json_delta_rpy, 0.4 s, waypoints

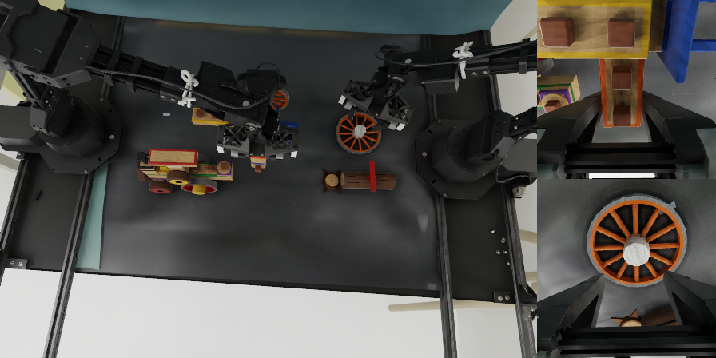R 61 -227 74, 0 2 -100, -39 -92 -2, 53. L -62 17 139, 6 0 -100, 0 -100 0, 31. Camera -307 -14 811, 27 1 -96, 7 -100 1

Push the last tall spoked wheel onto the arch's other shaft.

{"right": {"position": {"x": 0.3, "y": -4.5, "z": -5.0}, "rotation": {"roll": -1.4, "pitch": 0.1, "yaw": 0.1}, "grip": 0.81}, "left": {"grip": 0.00}}
